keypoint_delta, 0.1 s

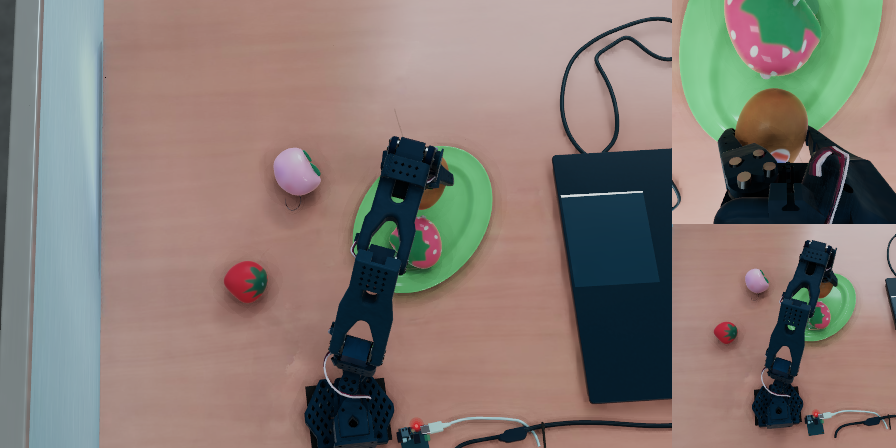R 103 1314 616, 5 97 22, -100 3 9, 56. Camera 1372, 0 92 39, 100 0 0

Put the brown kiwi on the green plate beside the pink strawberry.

R507523507458503494539500486
